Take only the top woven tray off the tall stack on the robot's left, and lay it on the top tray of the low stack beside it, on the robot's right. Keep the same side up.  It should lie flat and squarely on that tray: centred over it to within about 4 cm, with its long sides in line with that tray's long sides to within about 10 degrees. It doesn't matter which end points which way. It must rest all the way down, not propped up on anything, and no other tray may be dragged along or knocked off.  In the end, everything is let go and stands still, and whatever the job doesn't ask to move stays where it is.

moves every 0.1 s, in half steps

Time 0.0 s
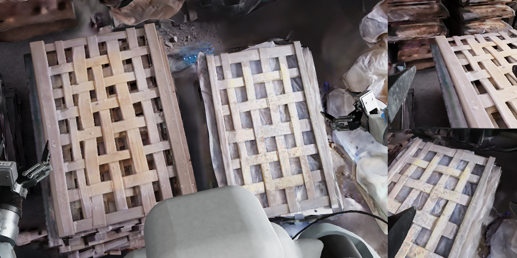C570 R594806384454561565582500558102e630758244 L405762344506523597600499494102e429778192

R470492496498492498500
R443484490499484496500
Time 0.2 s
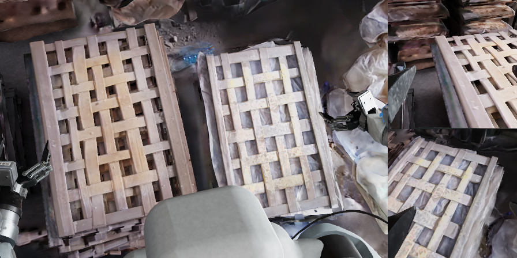C570 R591805384453562563580500560102e631757245 L405762344506523597600499494102e429778192

R453484492501486496500
R455486492499486496500e525462518
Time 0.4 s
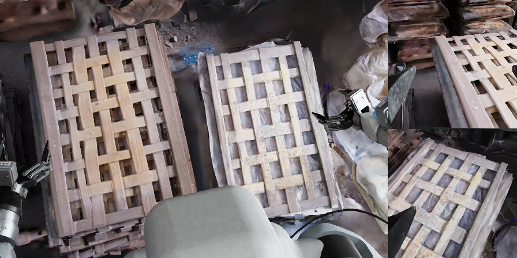C570 R586804383451562561577499564102e633755246 L405762344506523597600499494102e429778192

R439484489497482495500e533450528
R431482487499480496500
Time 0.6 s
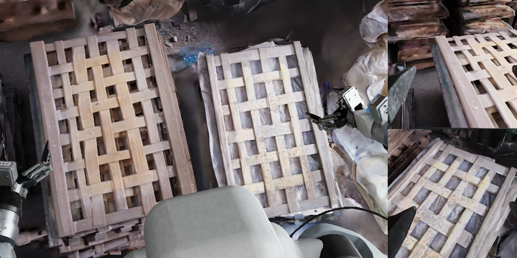C570 R580801382448564557573498569102e636751249 L405762344506523597600499494102e429778192

R434486486499480496500
R432482485497480495500
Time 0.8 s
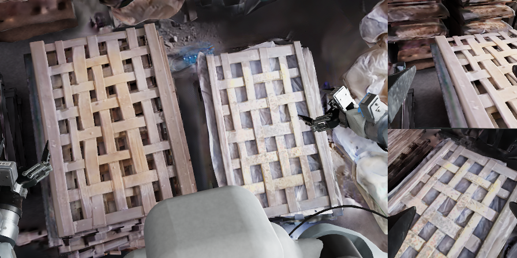C570 R573800381445565553568497573102e637748252 L405762344506523597600499494102e429778192

R433478490499482496500e526450540
R433478490499480494500e529442545
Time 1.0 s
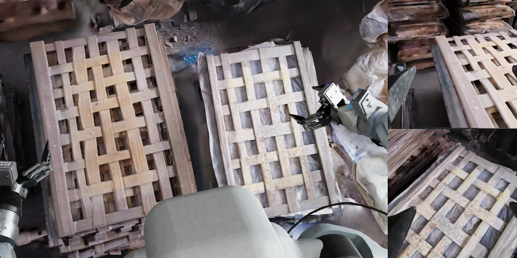C570 R566797380443566549563496578102e640743256 L405762344506523597600499494102e429778192

R432486483497478493500
R434484486497482495500
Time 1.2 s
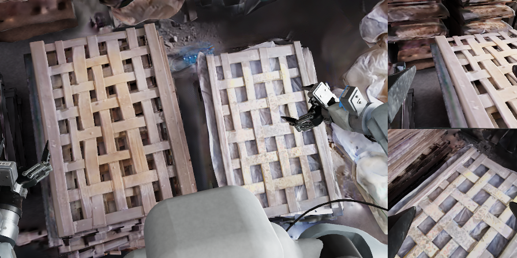C570 R560796379441568544557496582102e642739262 L405762344506523597600499494102e429778192

R435482488499482496494e517446555
R429478487499480494494e517432563
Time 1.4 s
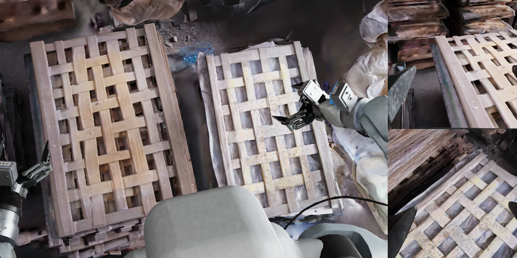C570 R553794378439568541552495585099e644733267 L405762344506523597600499494102e429778192

R438486485497480493495
R436484484499480496491
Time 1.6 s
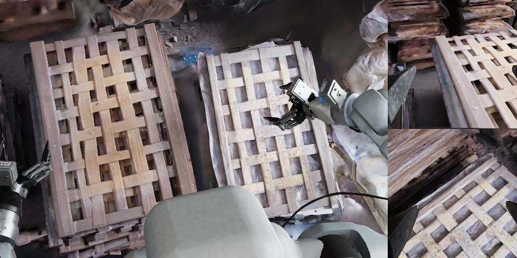C570 R546792376438570536546495589095e645726274 L405762344506523597600499494102e429778192

R435482488499480494492
R435482486499480494495e494408576
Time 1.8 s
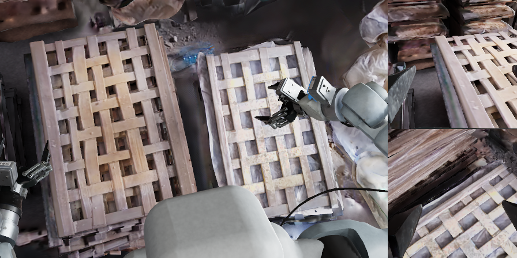C570 R540790375437571531539495592089e644718282 L405762344506523597600499494102e429778192

R437482486499482494491
R434486484497480493492
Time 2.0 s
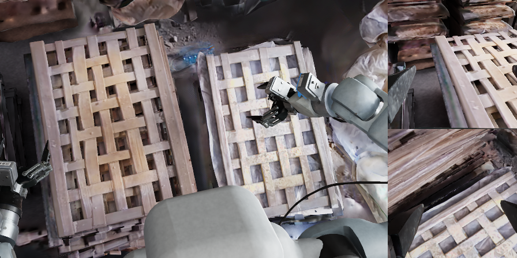C570 R533788374436573527533495594085e643709290 L405762344506523597600499494102e429778192

R437482486499480494494
R441484489499482494491e460412573
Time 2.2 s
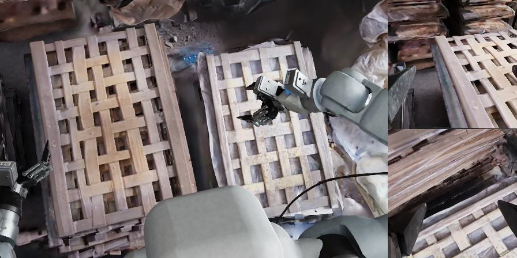C570 R526786372436574522526495596080e639700297 L405762344506523597600499494102e429778192

R437484488499482496492e451414575
R444486492499482494495
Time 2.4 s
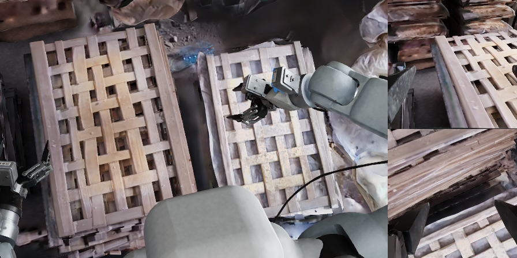C570 R519784371436575517520495598075e634692305 L405762344506523597600499494102e429778192

R442490494499482494491
R434488492499482494492
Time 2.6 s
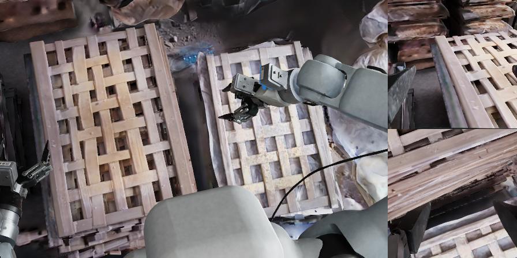C570 R513783370437576513513495599070e629686311 L405762344506523597600499494102e429778192

R439490491499484496495
R437492490499484496491
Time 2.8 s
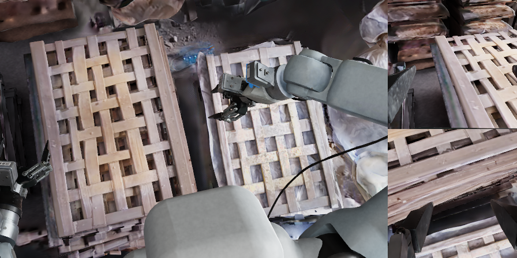C570 R507781368437577509508495600066e623682317 L405762344506523597600499494102e429778192

R433494490499484496492
R435492490499484496495
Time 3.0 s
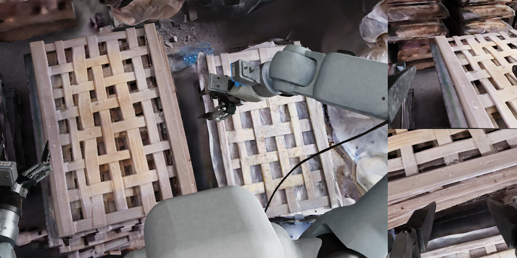C570 R500781367438578505501495600060e617679322 L405762344506523597600499494102e429778192

R436496492499486496495
R432498493499486496500e443492547
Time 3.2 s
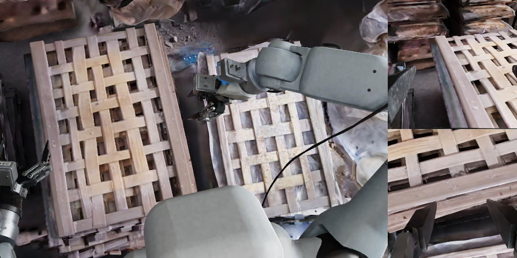C570 R493780366439579501496496600058e611677327 L405762344506523597600499494102e429778192

R436500492499486496500e446496543
R436502492498488498500
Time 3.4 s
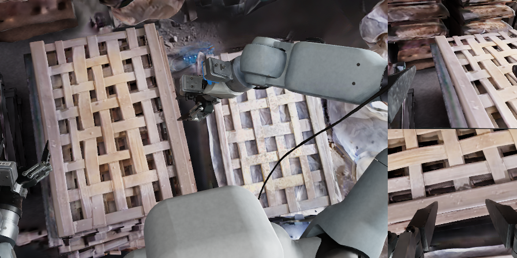C570 R486780365440580498491496600056e605677331 L405762344506523597600499494102e429778192

R432504491498488498500
R437504490498488498500
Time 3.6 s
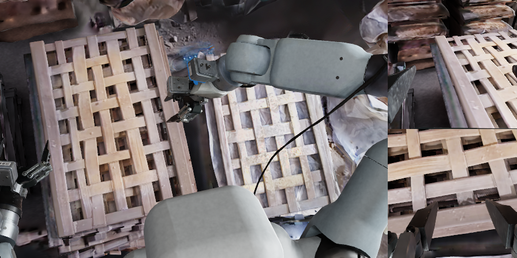C570 R479781363441581495487497599056e598676335 L405762344506523597600499494102e429778192

R434506492500488498500
R434508494500490498500
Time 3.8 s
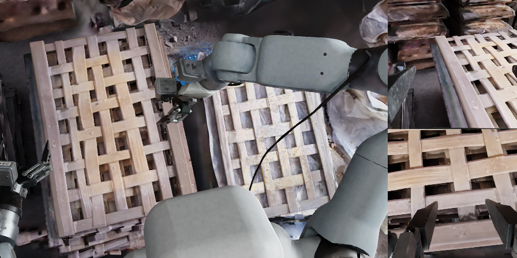C570 R473781362442581492483497598056e592676339 L405762344506523597600499494102e429778192

R440508493498490498500
R464506498500494498500
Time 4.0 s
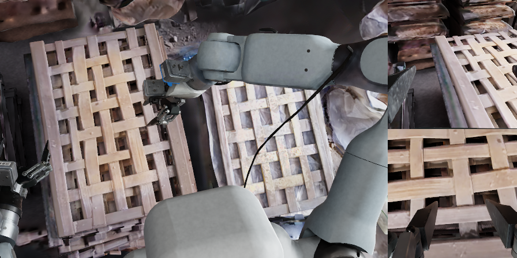C570 R468782362443582490479497598056e586676341 L405762344506523597600499494102e429778192

R469506500500496498500
R470508496
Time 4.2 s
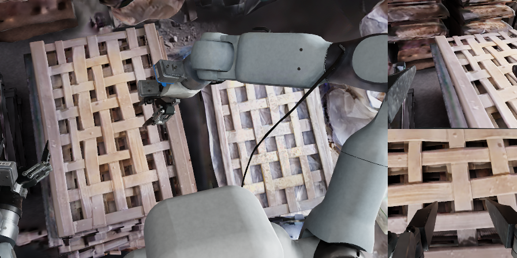C570 R465783361444582490478497598056e583676342 L405762344506523597600499494102e429778192

R470506496498496500500
R478506497
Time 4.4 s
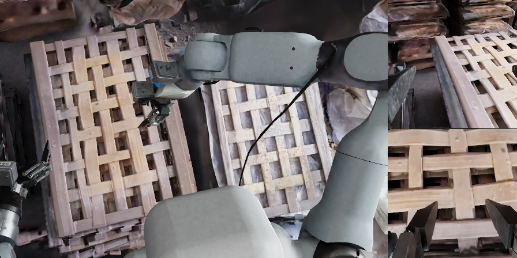C570 R462783361444582488477498597056e581677343 L405762344506523597600499494102e429778192

R482504500
R484504499500498498500
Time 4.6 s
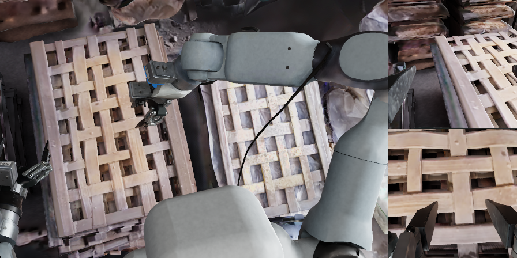C570 R460784361444582488476498597056e579677344 L405762344506523597600499494102e429778192

R484504499
R484504499500498500500
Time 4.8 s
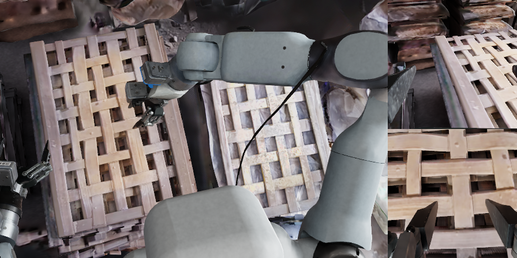C570 R459784360445583488476498597056e577677344 L405762344506523597600499494102e429778192

R486504497
R488504497
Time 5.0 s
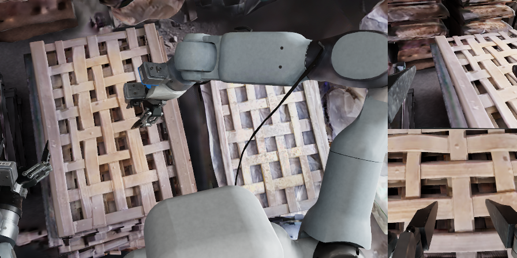C570 R458784360445583488475498597056e576677345 L405762344506523597600499494102e429778192

R492502498
hold
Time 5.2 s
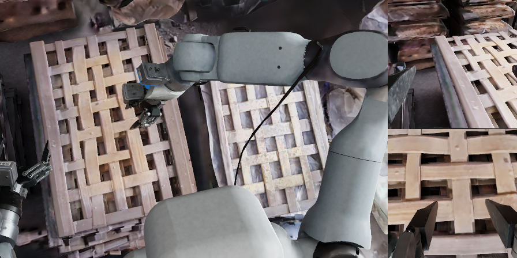C570 R457785360445582488475498597056e575678345 L405762344506523597600499494102e429778192

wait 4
R490510500
R482522500498498498500
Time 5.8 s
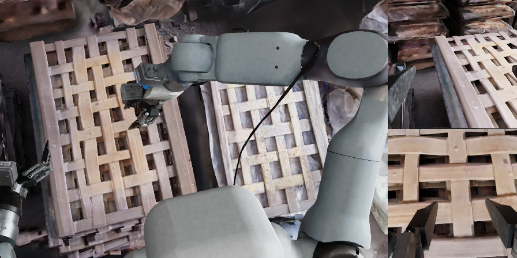C570 R456786360445583487475498597056e574678346 L405762344506523597600499494102e429778192

R474532498
R473532500
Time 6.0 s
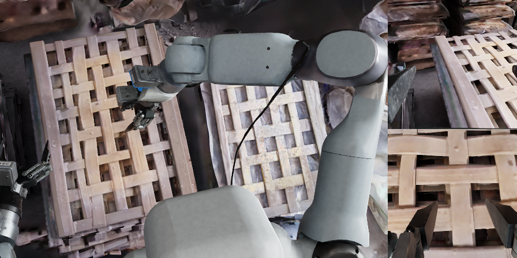C570 R453789360446583487475499597056e570680347 L405762344506523597600499494102e429778192

R478528499
R482522498
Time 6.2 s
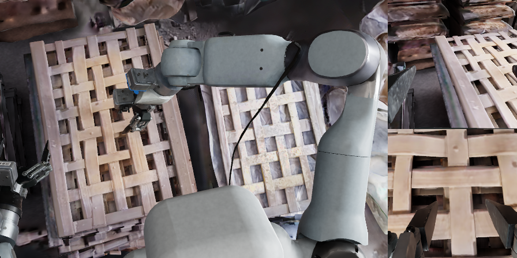C570 R451792360446583487475499597056e568682348 L405762344506523597600499494102e429778192

R486518499
R488516497e496524509
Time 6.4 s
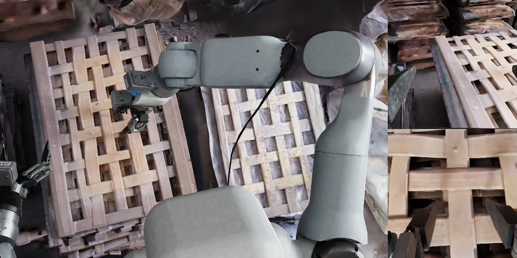C570 R450794360446583487474499597056e567684349 L405762344506523597600499494102e429778192

R492512498e500522508
R492510498
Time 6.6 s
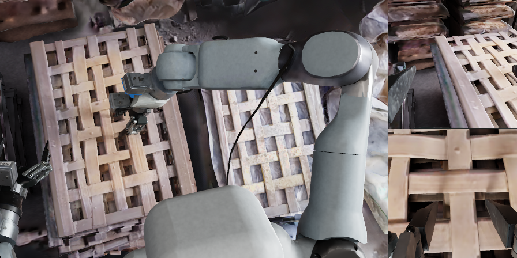C570 R449795359446583486474499597056e566686350 L405762344506523597600499494102e429778192

R493510503
R494512501
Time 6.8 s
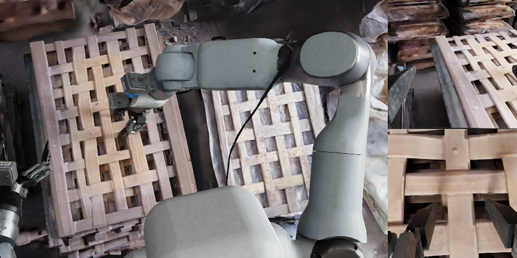C570 R448796359446583486475499597056e566687350 L405762344506523597600499494102e429778192

R494512499
R496506499500500500460
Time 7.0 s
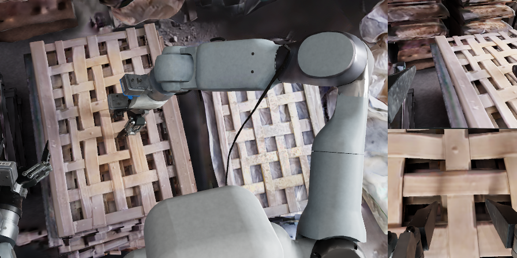C570 R447797359446583486475499597050e565687350 L405762344506523597600499494102e429778192

R498502500500500500460
R500500502500500500460e505510503
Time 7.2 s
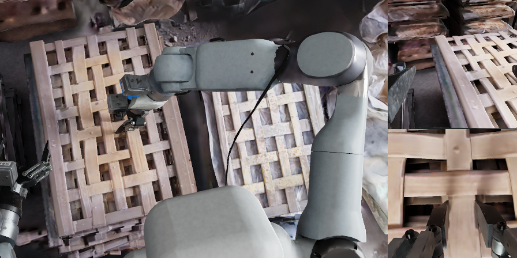C570 R447797359446583486475499597030e565688351 L405762344506523597600499494102e429778192

R500500502500500500471e507510504
R500500500500500500470
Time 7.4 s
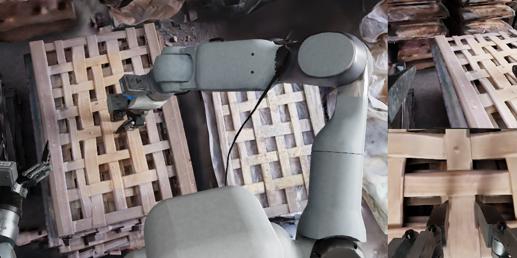C570 R447797359446583486475499597030e565688351 L405762344506523597600499494102e429778192

R502500500500500500470
hold
R500486500
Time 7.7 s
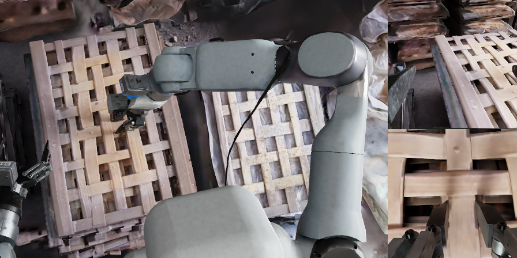C570 R447797359446583486475500597030e566688351 L405762344506523597600499494102e429778192

R502472500
R498458502
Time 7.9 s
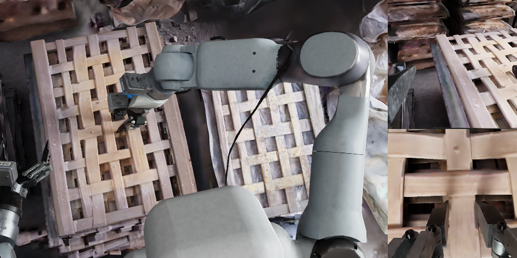C570 R448795359447583486475500597030e566687350 L405762344506523597600499494102e429778192

R496452501
R496468501
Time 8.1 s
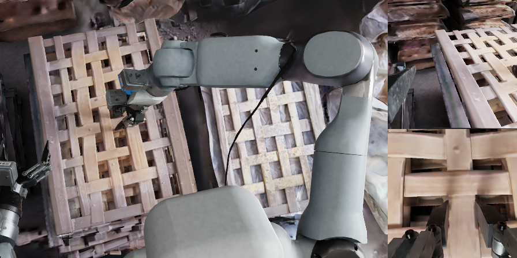C570 R448791359446583486475500597030e567685350 L405762344506523597600499494102e429778192

R498486500
R498496500
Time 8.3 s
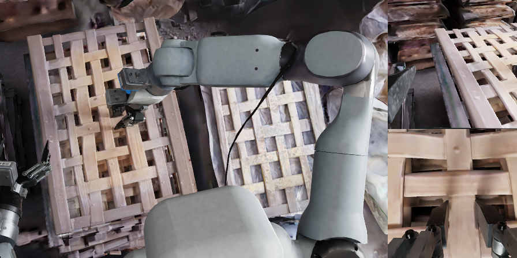C570 R447791359446583486475500597030e567685349 L405762344506523597600499494102e429778192

R498496500
R498496500
R498496500
R498496500
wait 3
R524498503
R550498507
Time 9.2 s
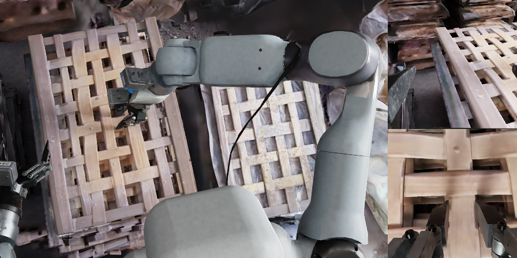C570 R450790360446583486475499597030e570684349 L405762344506523597600499494102e429778192

R567500510500502500490
R572500507
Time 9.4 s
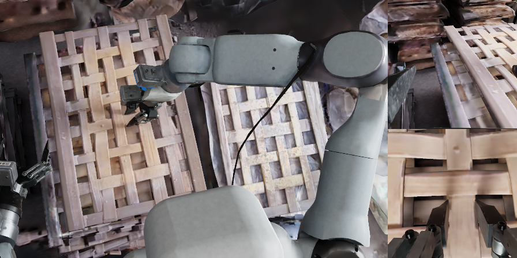C570 R457790361446583487475499597030e576683347 L405762344506523597600499494102e429778192

R567500504
R566500506500502500490
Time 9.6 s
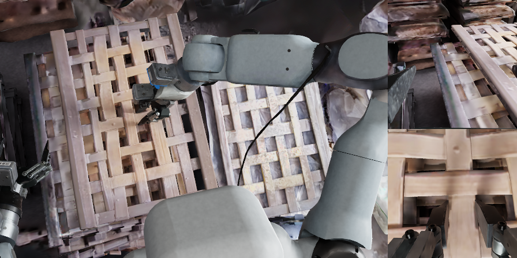C570 R464789362445583487476499597030e582683346 L405762344506523597600499494102e429778192

R569500505
R566500506
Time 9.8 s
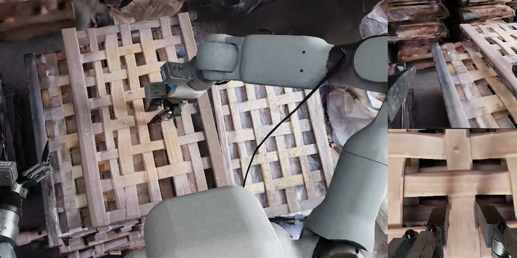C570 R471789363445583487476499597030e588682343 L405762344506523597600499494102e429778192

R566500506500502498490
R570500507
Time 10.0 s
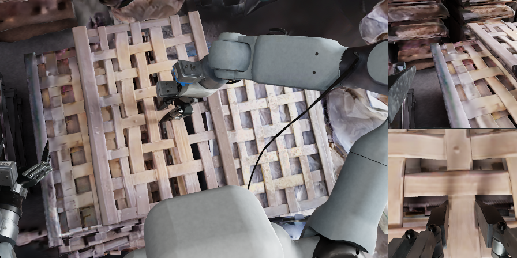C570 R478789364446583488477499597030e593682341 L405762344506523597600499494102e429778192

R566500506
R566500506
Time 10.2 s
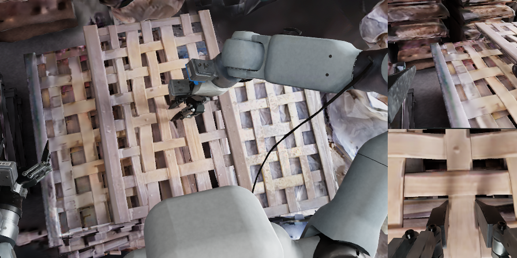C570 R485789364446583488477499597030e598681338 L405762344506523597600499494102e429778192

R570500507500502500490
R568500509
